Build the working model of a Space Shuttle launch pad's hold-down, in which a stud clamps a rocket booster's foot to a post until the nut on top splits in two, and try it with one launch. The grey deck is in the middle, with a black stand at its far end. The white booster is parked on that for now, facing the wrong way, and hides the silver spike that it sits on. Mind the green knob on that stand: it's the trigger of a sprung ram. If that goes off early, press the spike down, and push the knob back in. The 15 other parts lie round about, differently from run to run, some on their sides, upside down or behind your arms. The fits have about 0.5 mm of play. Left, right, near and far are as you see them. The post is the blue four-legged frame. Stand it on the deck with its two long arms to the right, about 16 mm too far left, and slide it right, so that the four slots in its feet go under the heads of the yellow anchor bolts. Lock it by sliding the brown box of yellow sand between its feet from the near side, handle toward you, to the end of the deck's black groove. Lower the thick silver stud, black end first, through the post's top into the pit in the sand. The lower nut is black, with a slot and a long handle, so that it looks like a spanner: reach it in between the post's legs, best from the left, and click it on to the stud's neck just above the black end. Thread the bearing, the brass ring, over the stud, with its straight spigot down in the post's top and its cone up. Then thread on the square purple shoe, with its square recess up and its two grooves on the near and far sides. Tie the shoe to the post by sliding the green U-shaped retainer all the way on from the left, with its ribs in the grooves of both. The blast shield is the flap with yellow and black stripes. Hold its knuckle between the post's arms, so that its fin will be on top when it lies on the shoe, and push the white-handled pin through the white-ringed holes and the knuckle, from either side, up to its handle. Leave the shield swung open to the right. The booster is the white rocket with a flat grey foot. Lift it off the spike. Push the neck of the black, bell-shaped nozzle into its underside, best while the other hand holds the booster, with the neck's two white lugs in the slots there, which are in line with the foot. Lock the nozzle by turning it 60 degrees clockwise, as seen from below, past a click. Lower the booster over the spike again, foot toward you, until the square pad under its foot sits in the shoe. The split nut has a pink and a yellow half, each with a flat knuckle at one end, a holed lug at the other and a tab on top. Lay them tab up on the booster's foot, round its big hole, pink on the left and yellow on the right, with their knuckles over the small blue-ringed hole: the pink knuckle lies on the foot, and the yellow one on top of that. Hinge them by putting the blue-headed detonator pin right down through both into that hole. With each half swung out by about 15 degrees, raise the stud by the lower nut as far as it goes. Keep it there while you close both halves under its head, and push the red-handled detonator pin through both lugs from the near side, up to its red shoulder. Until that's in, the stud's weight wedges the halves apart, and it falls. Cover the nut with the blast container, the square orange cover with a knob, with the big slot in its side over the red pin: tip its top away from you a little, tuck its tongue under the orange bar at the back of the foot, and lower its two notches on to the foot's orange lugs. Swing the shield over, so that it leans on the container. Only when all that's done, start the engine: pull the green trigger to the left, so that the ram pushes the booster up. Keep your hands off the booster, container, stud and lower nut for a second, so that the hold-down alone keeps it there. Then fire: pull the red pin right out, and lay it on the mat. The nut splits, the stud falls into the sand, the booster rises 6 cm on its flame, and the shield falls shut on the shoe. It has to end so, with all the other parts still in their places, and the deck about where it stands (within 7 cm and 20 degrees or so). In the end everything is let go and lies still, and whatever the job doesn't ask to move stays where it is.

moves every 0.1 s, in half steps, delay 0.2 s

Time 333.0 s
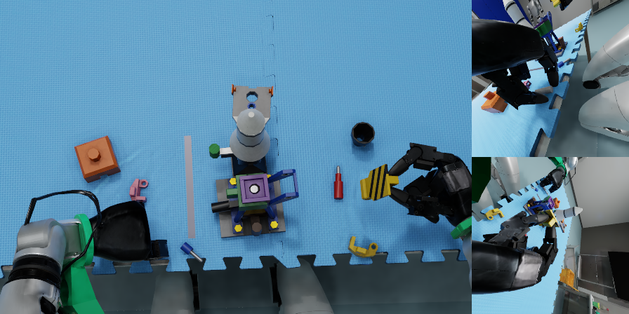C573 R551714309400495501501487599011e581697246 L460755292497599515400496507021e441695255

L500500500500500500490
L502500500500500500490
L500500500500500500490
hold
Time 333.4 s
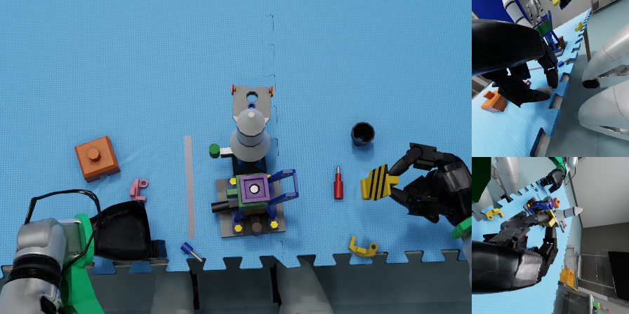C573 R551714309400495501501487599011e581697246 L460756292496599514400495506015e440695255

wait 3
L500470500
L500440500
L506446500
L514470501500502494490
L508492501
L504496502
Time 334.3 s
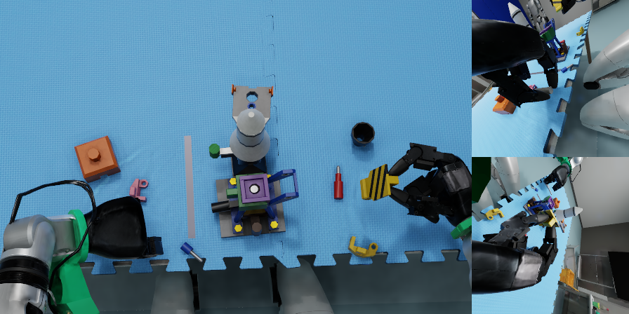C573 R551714309400495501501487599011e581697246 L459749292495599514400494506015e438692253

hold
hold
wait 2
R470494504 L508470503505506490490
R441490510 L514444503507510482490
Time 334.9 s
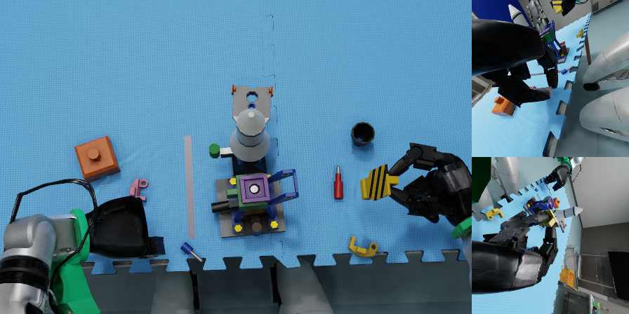C573 R551714309400495501501487599011e581697246 L460748292496599514400495507015e437692253

R446494504 L514450501507510486490
R440496504 L536458499505508484490
R429492507 L556458498507508481490
R415488508 L564452497508510477490
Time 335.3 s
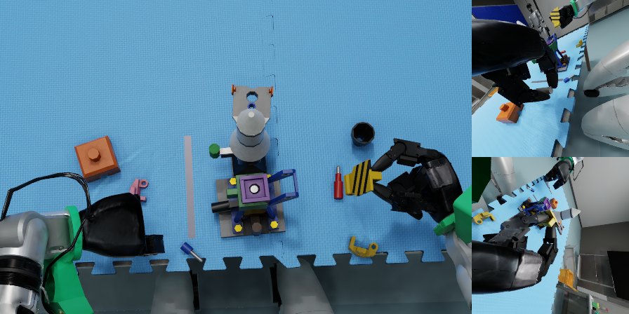C573 R544713310400494502503487599011e581697247 L462742292504598517401502511015e436690253

R419490506 L572452497508508475490
R427492505 L575458496508506477490
R435492505 L577462494506504476490
R448502502 L581460496506502476490
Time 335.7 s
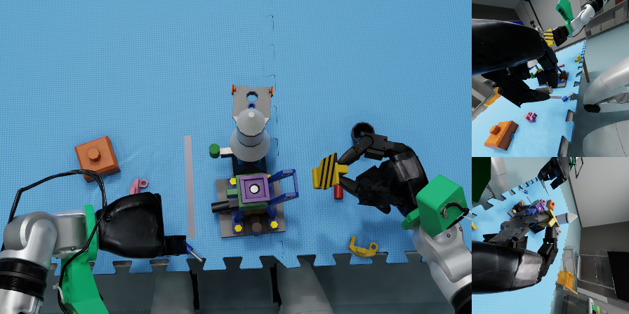C573 R532711312400494502503488599011e579698249 L473735291516597520402513516015e436691251

R460512499 L583462494506502476490
R470518500 L581464492504500478490
R480512501 L581468490504500478490
R488504499 L581470490502500478490
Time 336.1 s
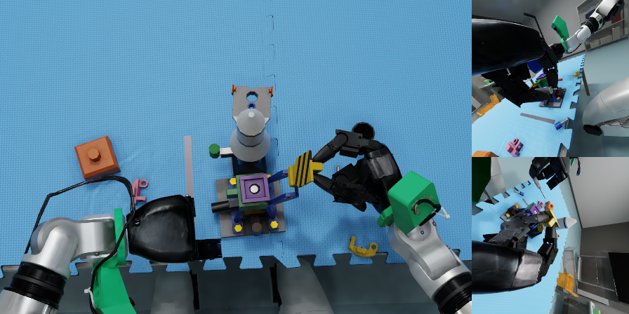C573 R525712312400494502503488599011e577700251 L487729289529593521405525519015e437694251

R492498497 L581474488501500480490
R490496497 L583480488499500480490
R490496497 L581486486499498482490
R490496497 L575488488497500484490
